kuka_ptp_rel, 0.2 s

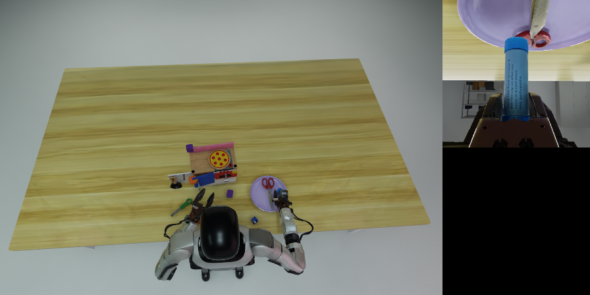R joints 26 -47 -2 -11 47 9 1, 255 -288 117, 88 -1 -47, 1 100 -1, 26. L joints 22 30 -24 -22 30 -34 18, 212 46 269, 74 -53 42, 21 77 60, 39. Camera -110 -7 1299, 46 -1 -89, -4 -100 -1

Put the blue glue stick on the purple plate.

R: PTP_REL {A1 -2.83, A2 3.07, A3 2.78, A4 6.98, A5 -2.93, A6 -3.64, A7 1.85}
R: GRIP(0.0)
L: GRIP(40.4)
